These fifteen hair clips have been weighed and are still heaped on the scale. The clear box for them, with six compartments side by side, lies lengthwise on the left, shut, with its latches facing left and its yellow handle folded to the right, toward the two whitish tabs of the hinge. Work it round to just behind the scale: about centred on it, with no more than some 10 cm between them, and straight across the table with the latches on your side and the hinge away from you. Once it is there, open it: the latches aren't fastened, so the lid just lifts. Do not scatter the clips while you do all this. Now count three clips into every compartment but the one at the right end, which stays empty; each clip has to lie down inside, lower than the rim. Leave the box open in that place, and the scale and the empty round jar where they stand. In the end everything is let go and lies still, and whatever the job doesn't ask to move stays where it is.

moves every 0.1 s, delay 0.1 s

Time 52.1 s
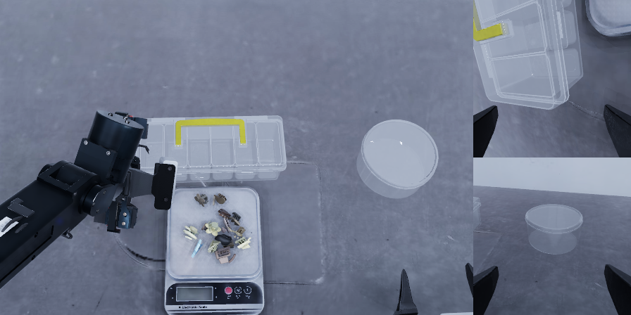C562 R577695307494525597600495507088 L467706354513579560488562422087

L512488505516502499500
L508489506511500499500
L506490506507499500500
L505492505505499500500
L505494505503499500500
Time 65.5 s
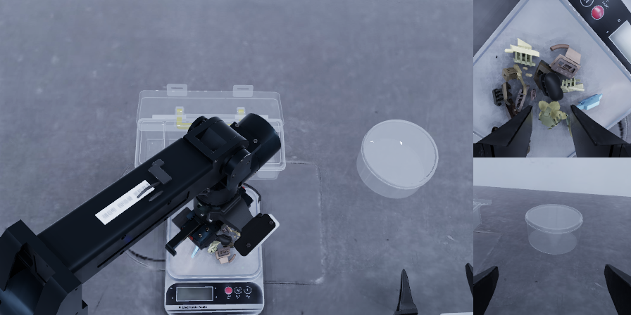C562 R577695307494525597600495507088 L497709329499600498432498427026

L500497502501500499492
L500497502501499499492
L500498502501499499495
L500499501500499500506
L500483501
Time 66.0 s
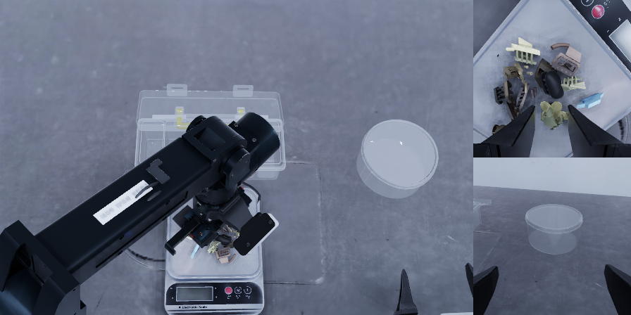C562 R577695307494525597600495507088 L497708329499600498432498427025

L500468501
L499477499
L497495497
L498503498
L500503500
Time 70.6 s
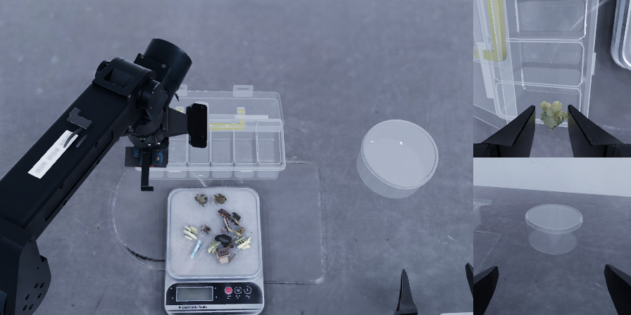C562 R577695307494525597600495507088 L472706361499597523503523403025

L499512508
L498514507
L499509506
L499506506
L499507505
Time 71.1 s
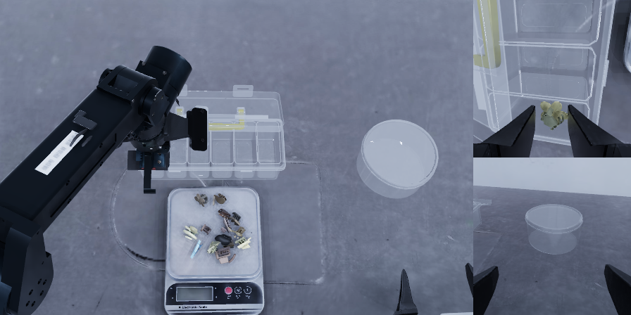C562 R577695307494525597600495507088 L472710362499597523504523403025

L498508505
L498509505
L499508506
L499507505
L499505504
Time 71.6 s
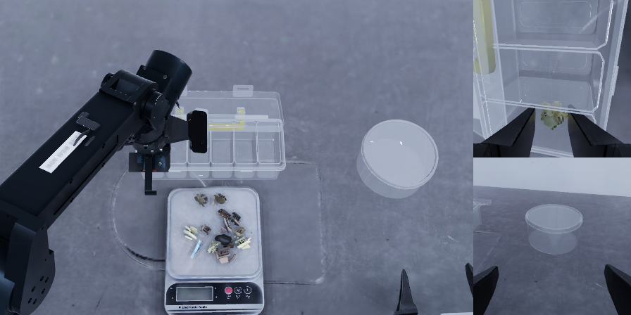C562 R577695307494525597600495507088 L472714363499597523504523403025

L499502504
L499501504
L499501503
L499500503
L499500504
L499500503
L499500503
L499500503
L499500503
L499500503
L499500503
L499500503
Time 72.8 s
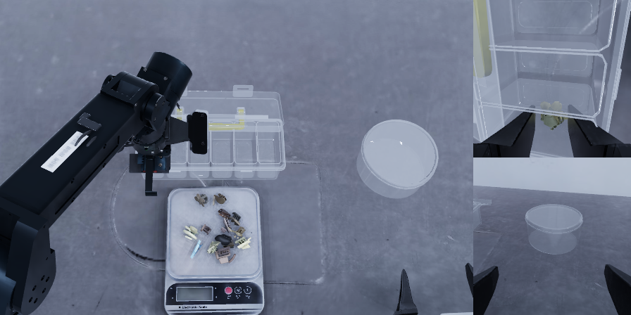C562 R577695307494525597600495507088 L472714364499597523504523403025

L499500503
L499500502
hold
hold
L499500501500500500514
L499500501500500500506
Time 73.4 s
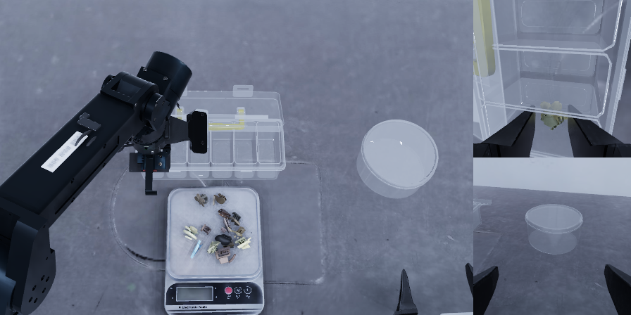C562 R577695307494525597600495507088 L472714364499597524504524403030

L500499501
L500499500
L501483496
L502468493
L507462486499502500500
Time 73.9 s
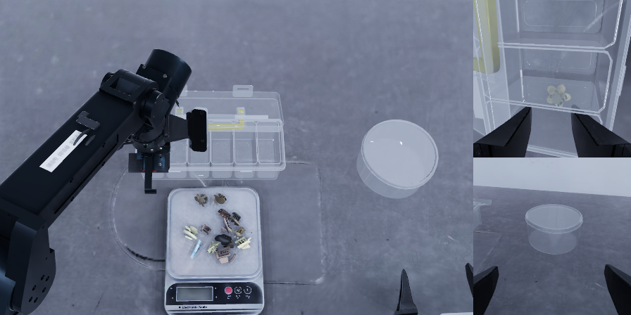C562 R577695307494525597600495507088 L472710363499597523504523403031

L512463480498503500500
L518478473496504501500
L521491469494505501500
L522496468494506501500
L522497468494506500500
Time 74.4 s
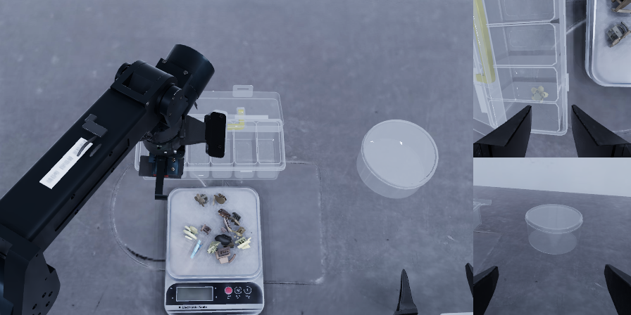C562 R577695307494525597600495507088 L479701354499598519497519402031

L522496468493506499500
L523496468493506499500
L522496468493506500500
L523496468494506500500
L514496480496503500500
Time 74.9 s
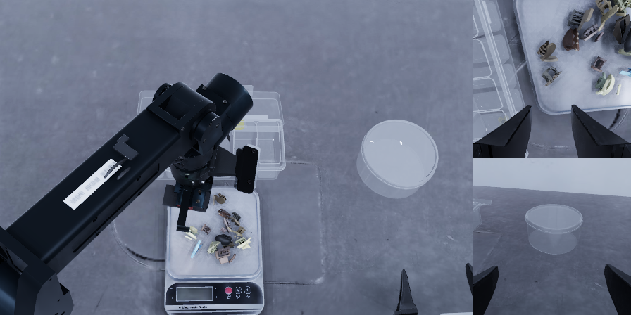C562 R577695307494525597600495507088 L491700339500600509485509402031

L512497482496503500500
L513498482496503500500
L514500479495503500500
L510500485496502499500
L507499489497501500500
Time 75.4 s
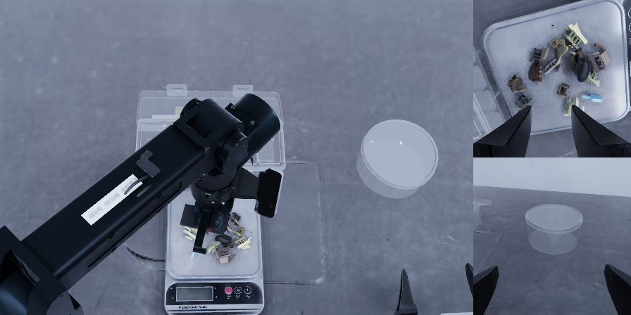C562 R577695307494525597600495507088 L497700331500600504480504402031

L506499490497501500500
L507499488497502500500
L507499489497502500500
L506499491
L505500490498501500500
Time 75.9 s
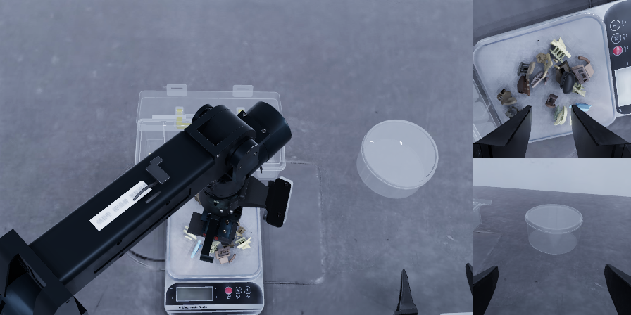C562 R577695307494525597600495507088 L499700328500600502477502403031

L505500491497501500500
L505499491497501500500
L503499493
L502499495
L501499497
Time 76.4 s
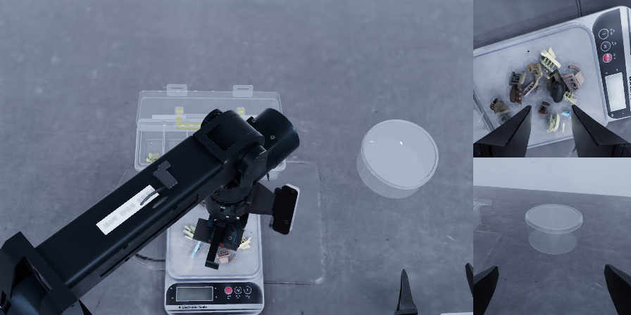C562 R577695307494525597600495507088 L501700326499600500476500403031

L501499497
L501500497
L501500497
L500500498
L500500498
L500500498
L500499498
L500500498
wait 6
L500504497
L499509496
L500508498
L502503501
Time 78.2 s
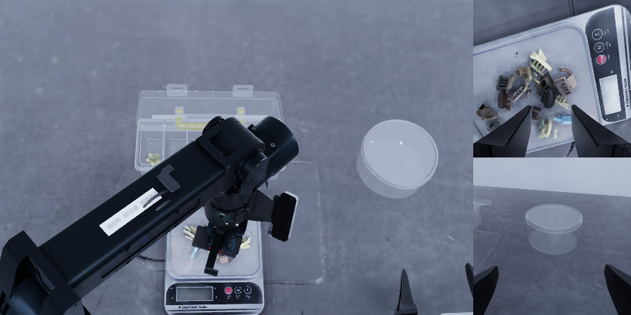C562 R577695307494525597600495507088 L500703324498600497476497403031

L502502501
L501504501
L501505501
L502505502
L502503502
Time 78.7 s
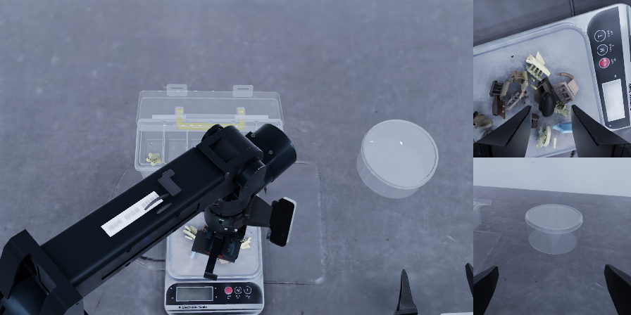C562 R577695307494525597600495507088 L500706323498600498476497403031

L501500502
L501498502
L501497502
L501497502
L501497502
L501497502
L501497501
L501498501
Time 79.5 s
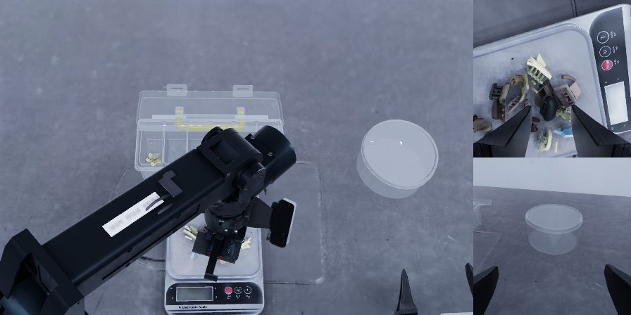C562 R577695307494525597600495507088 L501707324499600498476498403031

hold
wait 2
L500499501500500500495
L500500501500500500495
L499500500500500500492
L499501499500500500492
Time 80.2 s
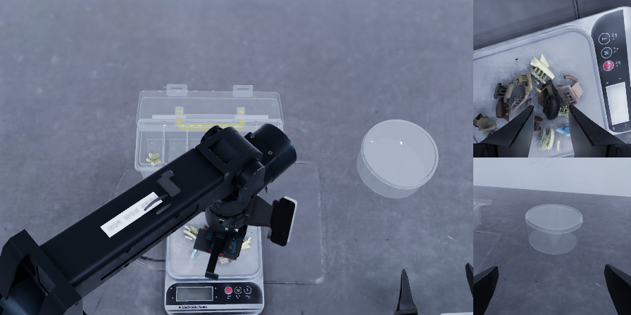C562 R577695307494525597600495507088 L501706324500600499476499403026

L499501499500500500492
L499501500500500500492
L499501500500500501492
L499501500500500501495
L499501500500500501495
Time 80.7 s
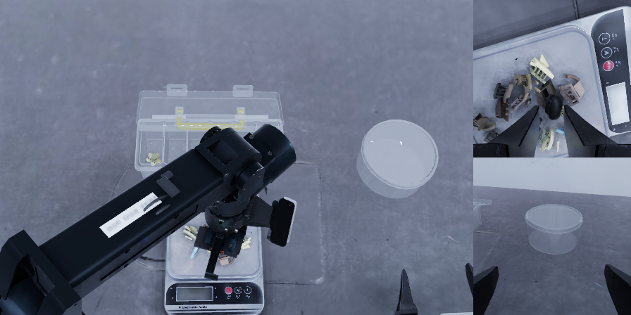C562 R577695307494525597600495507088 L501706324500600499476499403019

L499486500500500501506
L499471500
L498479498
L496496496498500502500
L497504497
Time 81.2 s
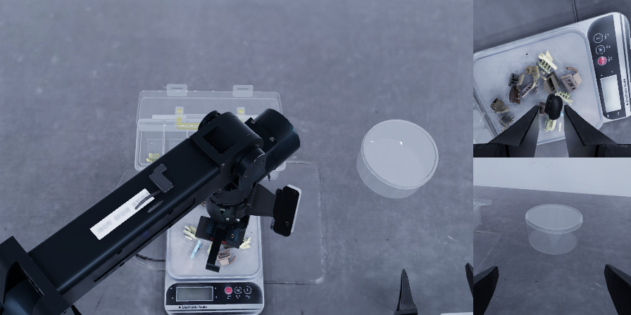C562 R577695307494525597600495507088 L501698324501600500476500403019

L498504499
L498504499
L498504499
L499504499
L499503499
L499503500
L499503500
L499503499
L499503499
L499503499
L493504511503497501500
L487504522507495500500
L484503532510494500500
L484499535512493499500
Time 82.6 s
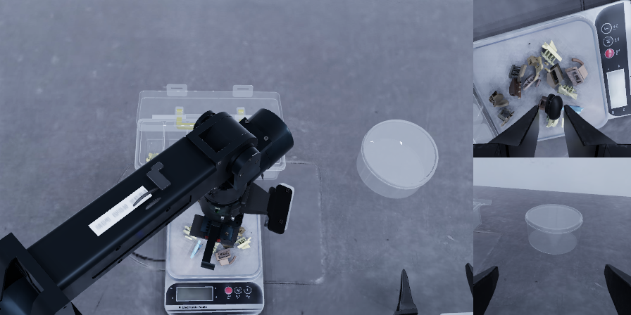C562 R577695307494525597600495507088 L498700328500600503480503402019

L484499535512493499500
L485499533512494499500
L485499535512494499500
L484499535512494499500
L484500534512494499500
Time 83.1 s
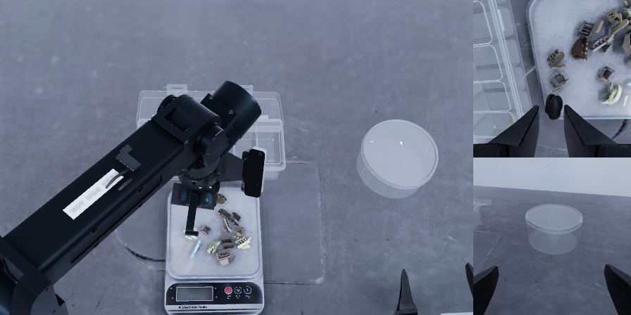C562 R577695307494525597600495507088 L490700344500598520491520402019

L485499535513494499500
L485498535513494499500
L485498535513494499500
L487505531510495499500
L491512526508497499500
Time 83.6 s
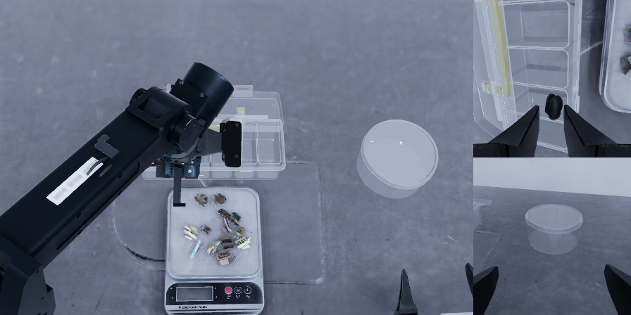C562 R577695307494525597600495507088 L482701360499592538503538408019

L496511516505499500500
L498515510
L499516508
L499518508
L499512506
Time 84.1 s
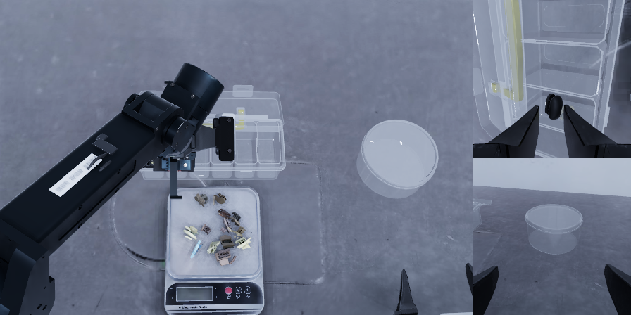C562 R577695307494525597600495507088 L481708364499591541504541409019

L500509505
L499509505
L499511505
L499511505
L499510505
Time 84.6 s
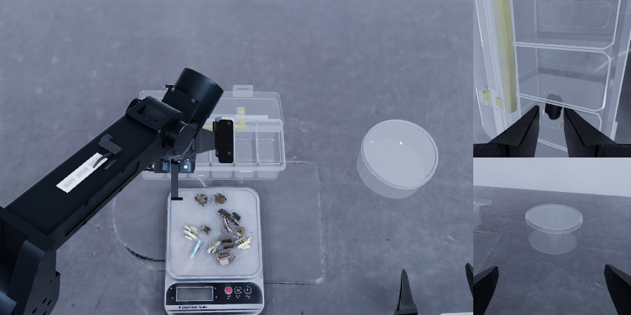C562 R577695307494525597600495507088 L481711365499591542504542409019

L499510504
L499508504
L500505503
L499503502
L499503502
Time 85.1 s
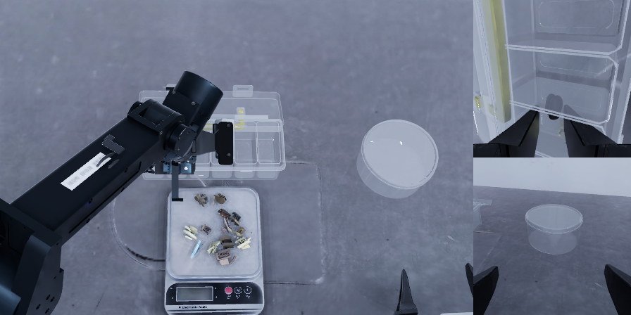C562 R577695307494525597600495507088 L481714366499591542503542409019

L499503502
L499502502
L499502502
L499502502
L500502502
L500502502
L500502502
L500501502
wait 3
L499500501501500500514
L499500501501500500506
L499500500
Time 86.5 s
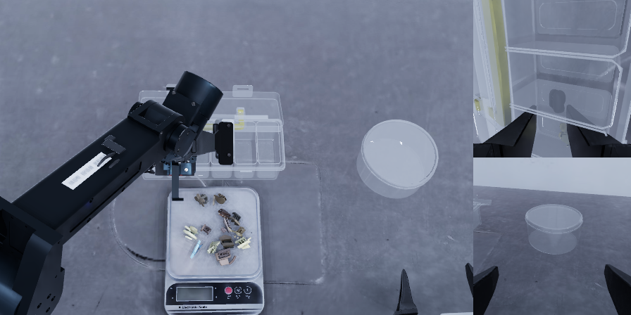C562 R577695307494525597600495507088 L481714367499591542503542409026

L499499499
L500485495
L500473491
L502462488499498500500
L503459486498497499500
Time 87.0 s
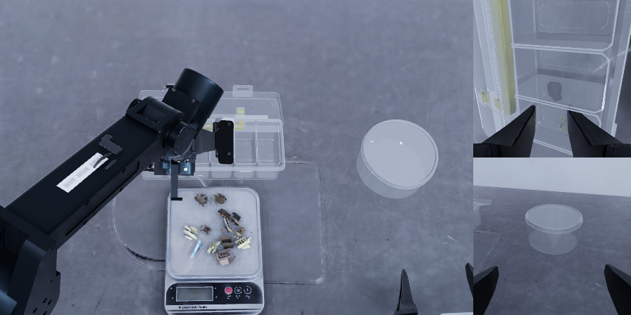C562 R577695307494525597600495507088 L482707365499591542503542409025

L504475480493492498500
L506489476489487497500
L509500474487485496500
L509505472485484496500
L509503473485484496500
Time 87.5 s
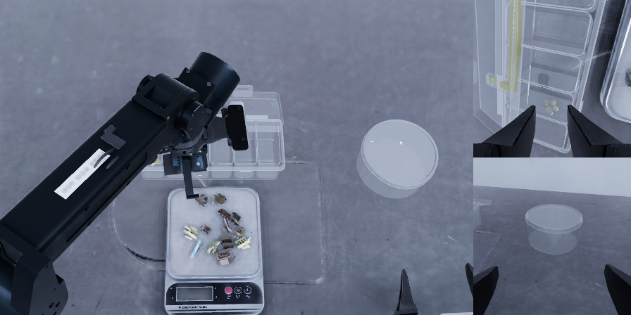C562 R577695307494525597600495507088 L485700356497596529521529407025

L509501474486484496500
L508501475487485496500
L507502478488487497500
L506501482490489498500
L503501488494493499500
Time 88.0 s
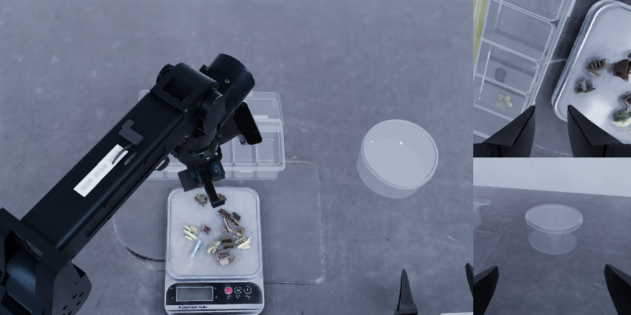C562 R577695307494525597600495507088 L489700348498599513540512409025

L502501489495494499500
L503500490495494499500
L504500489495494498500
L504501489494495499500
L504501489494495499500
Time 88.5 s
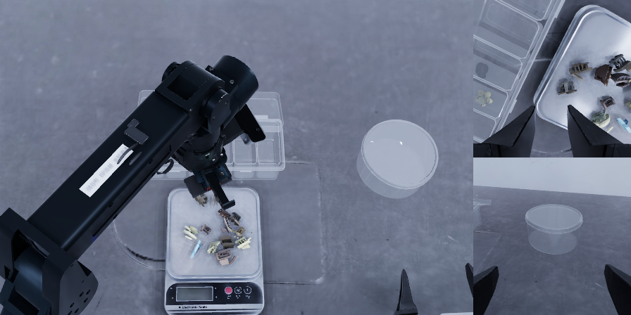C562 R577695307494525597600495507088 L491700344500600505549505413025

L503500490495495499500
L502500493497497499500
L501500496
L500501497
L500500497
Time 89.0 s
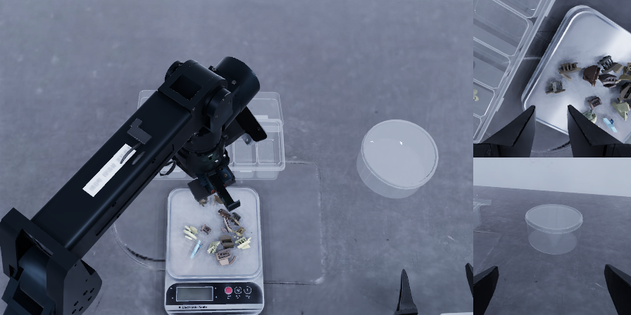C562 R577695307494525597600495507088 L492700342501600501552501415025

L500499497
L500499497
L500498497
L500498497
L500498498
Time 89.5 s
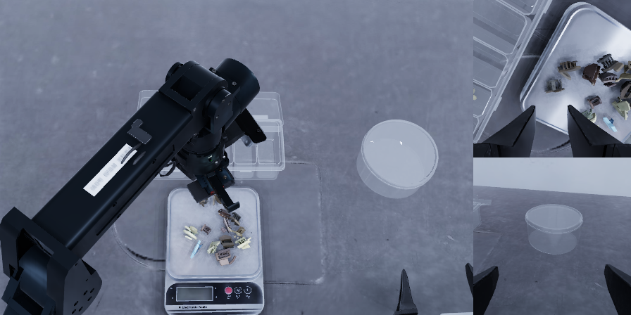C562 R577695307494525597600495507088 L491701341500600501552501415025

L500497498
L500497498
L501497498
L500497498
L501506498499503500511
L501513498499506501511
L501515498499507500506
L501510499500506500500
L502506499501504499500
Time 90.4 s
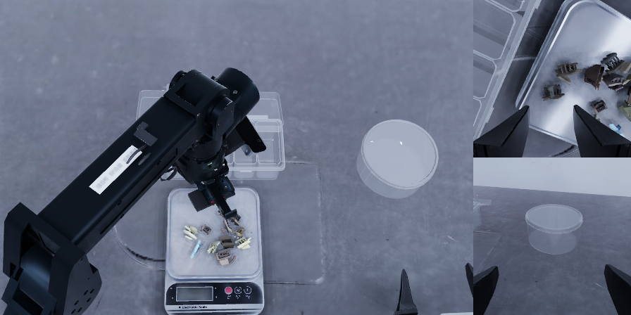C562 R577695307494525597600495507088 L491706341499600499548499412035

L502504499
L501504499
L501504499
L501504498
L501504498
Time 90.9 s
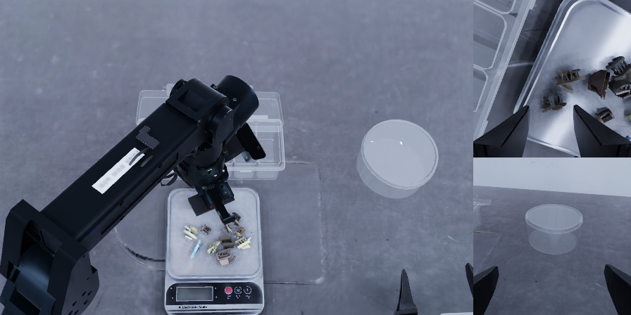C562 R577695307494525597600495507088 L491710341499600499546500411035

L501503498
hold
L501498499
L500496499
L500496498
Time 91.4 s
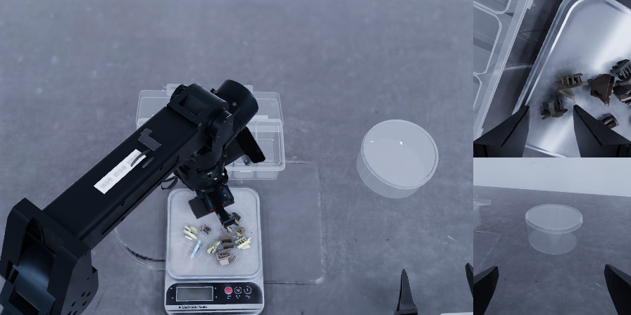C562 R577695307494525597600495507088 L491712341499600499546500411035

L500497498
L500497498
L500497498
L501497498
L500496498
L500496498
L501497499
L501496499
L501496499
L500497498
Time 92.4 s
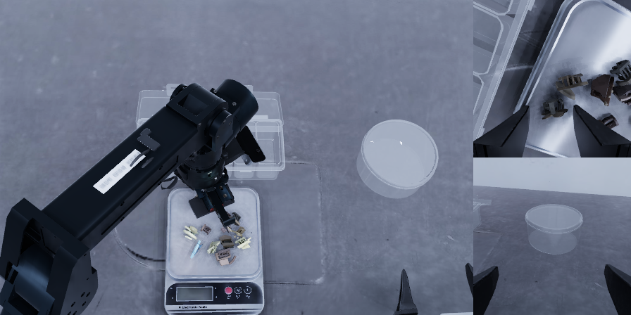C562 R577695307494525597600495507088 L492712341500600500546500411035

L500498498
L500498498
L500497498
L500497498
L500497498500501500495
L500497498500500500495
L500497498500500500492
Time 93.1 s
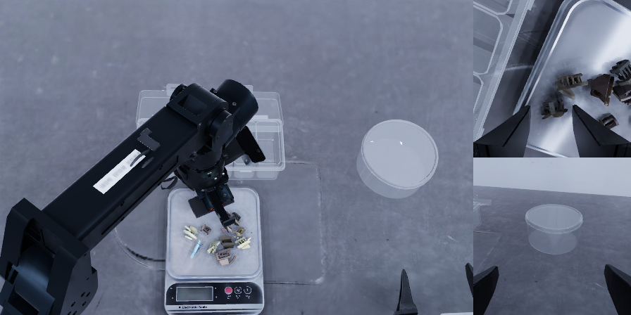C562 R577695307494525597600495507088 L491712341500600500546500411031

L501497499500500500492
L501497499500500500492
L500498498500500500492
L499500497499500500492
L500499497499500500492
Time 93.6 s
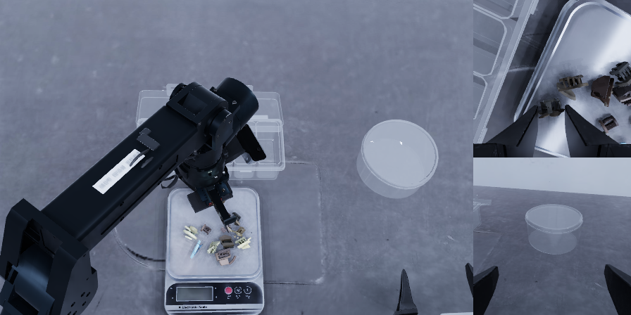C562 R577695307494525597600495507088 L492711342500600501546500411020

L500499497499500500495
L500499497499500501495
L500491497499500500506
L499483497
L499474497
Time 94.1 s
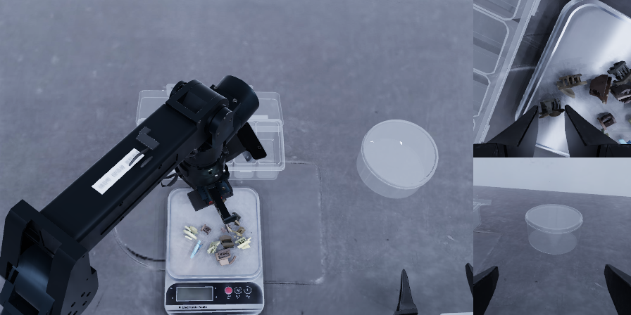C562 R577695307494525597600495507088 L492709342501600501546501411020

L499468496499500501500
L497481495
L497495493
L498502495
L499501497
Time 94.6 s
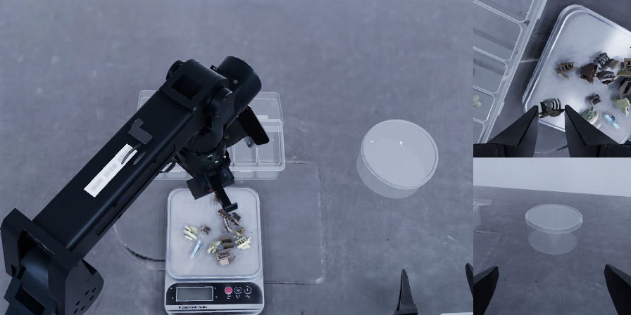C562 R577695307494525597600495507088 L492700342501600501546501411020

L499501497
L499501497
L499501498
L499501498
L499501497
L499500498
L499500498
L499500498
L499500497
L499500497
L498501507505506502500
L498501517511511504500
L498498524515514504500
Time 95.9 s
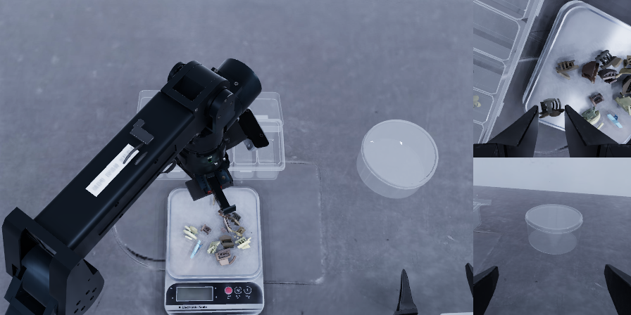C562 R577695307494525597600495507088 L491701344498600505540506409020

L499496526516515504500
L499496526516515504500
L499497526516515504500
L499496526516516504500
L499495527516515504500
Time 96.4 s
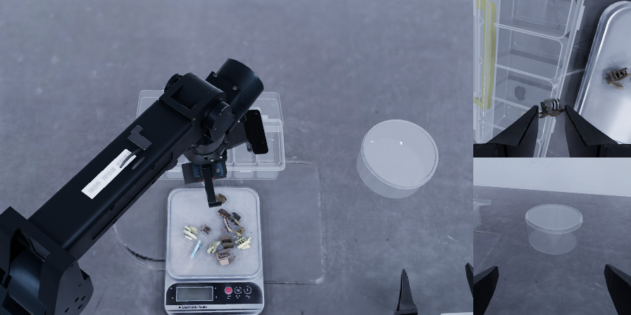C562 R577695307494525597600495507088 L491702355496596527519527406020

L499503525513512503500
L499510522511510503500
L500507513506506501500
L501507509504502500500
L500510507
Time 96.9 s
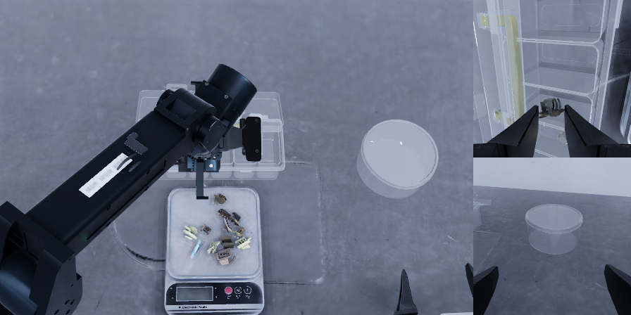C562 R577695307494525597600495507088 L491706364498591541503541409020

L499513505
L499509504
L499509503
L499509503
L499510503
